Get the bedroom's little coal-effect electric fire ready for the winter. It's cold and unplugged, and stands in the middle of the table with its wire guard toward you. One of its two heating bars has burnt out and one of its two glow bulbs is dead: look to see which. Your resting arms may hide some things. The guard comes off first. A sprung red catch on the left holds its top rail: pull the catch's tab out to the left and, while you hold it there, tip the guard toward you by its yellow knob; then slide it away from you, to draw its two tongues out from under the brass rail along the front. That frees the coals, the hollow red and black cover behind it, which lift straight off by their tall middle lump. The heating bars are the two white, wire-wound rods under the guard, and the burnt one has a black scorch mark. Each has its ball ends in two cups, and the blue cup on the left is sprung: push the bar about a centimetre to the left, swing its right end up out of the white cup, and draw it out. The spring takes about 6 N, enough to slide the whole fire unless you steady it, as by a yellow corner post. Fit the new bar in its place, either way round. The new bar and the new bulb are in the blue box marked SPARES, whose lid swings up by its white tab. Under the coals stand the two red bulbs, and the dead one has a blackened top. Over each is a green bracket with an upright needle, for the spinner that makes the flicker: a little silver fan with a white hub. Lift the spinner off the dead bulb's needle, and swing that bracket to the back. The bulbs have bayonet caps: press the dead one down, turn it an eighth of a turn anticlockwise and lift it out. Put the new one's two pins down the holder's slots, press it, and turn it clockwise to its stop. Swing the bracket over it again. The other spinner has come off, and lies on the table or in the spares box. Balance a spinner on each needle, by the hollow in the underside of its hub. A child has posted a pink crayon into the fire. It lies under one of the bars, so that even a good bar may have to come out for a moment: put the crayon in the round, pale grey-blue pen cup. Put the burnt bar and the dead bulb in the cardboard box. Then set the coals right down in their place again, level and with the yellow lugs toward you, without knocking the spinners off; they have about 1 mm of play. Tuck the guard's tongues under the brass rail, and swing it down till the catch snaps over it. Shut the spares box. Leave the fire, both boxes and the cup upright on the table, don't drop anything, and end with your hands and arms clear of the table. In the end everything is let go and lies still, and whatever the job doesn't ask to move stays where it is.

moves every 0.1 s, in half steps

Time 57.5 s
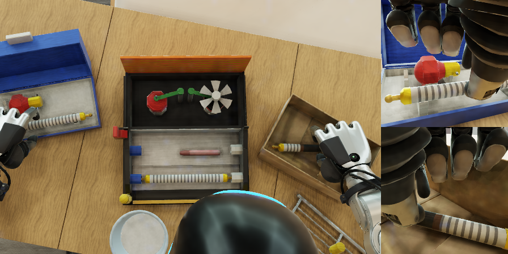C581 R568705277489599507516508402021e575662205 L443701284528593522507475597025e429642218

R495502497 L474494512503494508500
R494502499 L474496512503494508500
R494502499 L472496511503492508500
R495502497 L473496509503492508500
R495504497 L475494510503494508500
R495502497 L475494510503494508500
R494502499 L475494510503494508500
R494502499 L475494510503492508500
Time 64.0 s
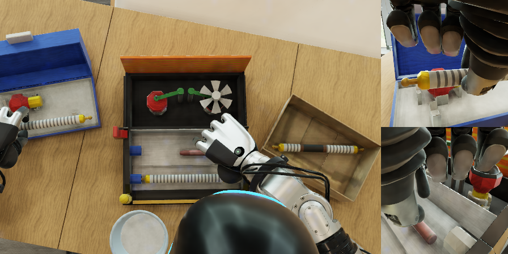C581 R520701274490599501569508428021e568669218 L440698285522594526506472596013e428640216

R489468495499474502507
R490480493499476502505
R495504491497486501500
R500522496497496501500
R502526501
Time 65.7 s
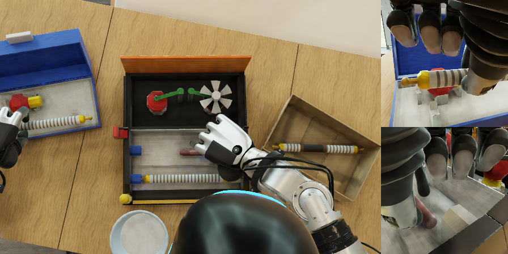C581 R519707275489599500576508436026e567669221 L440698284522594526505472596013e428640216

R502522501
R500510500
R501508498498502499472
R501508498498502499472
R501506498498502499493
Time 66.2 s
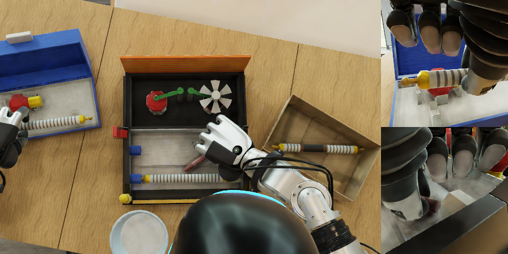C581 R519709275489599500576509436009e567669221 L440698284522594526505472596013e428640216

R500504500498502499495
R500504500498502499495
R500504500498502499495
R500492500
R500480500
R500456500
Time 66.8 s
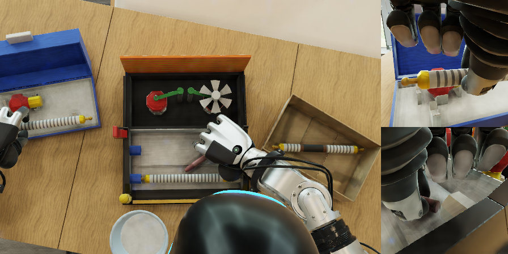C581 R520707275490599499576507435009e567669221 L440698284522594526505472596013e428640216

R497434501
R497448501
R496468503
R499488502
R501492503
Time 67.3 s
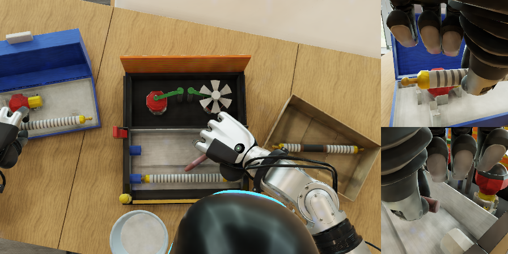C581 R520701275489599499576507435009e568668221 L440698284522594526505472596013e428640216

R501492503
R501494503
R499494502
R499494502
R500494504
R499494502
R499494502
R499494502
R499494502
R499494502
R499496502
R501496503
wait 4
R482468487517488506495
R462436473534478512495
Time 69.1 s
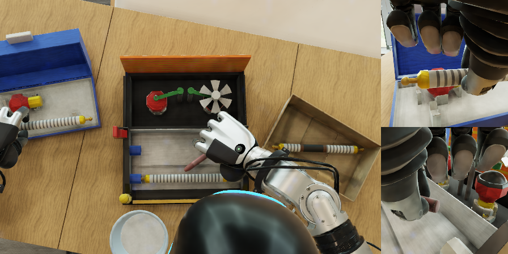C581 R518697274487599503577512438009e569668220 L440698284522594526505472596013e428640216

R447412463545470517495
R443406461549468519495
R445410462549468517495
R446414460548468516495
R450428460544466510495
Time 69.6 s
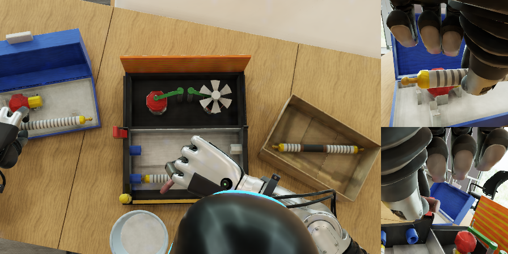C581 R507678266470590532585540466009e571667217 L440698284522594526505472596013e428640216

R455440460539464506495
R459458460537462498495
R462468459534462494495
R465482458530460488495
R467490457528458483495
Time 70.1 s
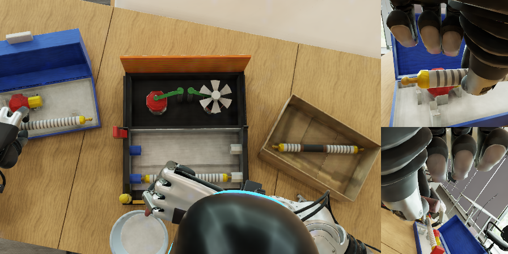C581 R499668259462580547591542503009e570666222 L440698284522594526505472596013e428640216

R472500457528456478495
R474508456526456475495
R475514459525456472495
R477516460523458471495
R480520459524458469495
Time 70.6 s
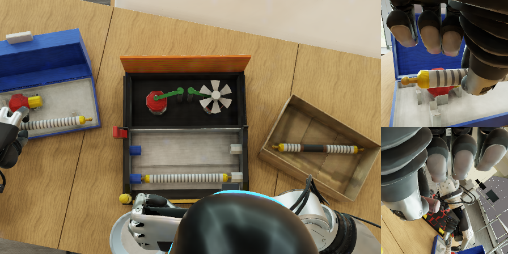C581 R493667251460575553590520540009e566663233 L440698284522594526505472596013e428640216

R480520459524458469495
R480520459522458468495
R480520459522458468495
R485530466516466472495
R488538474512474479495
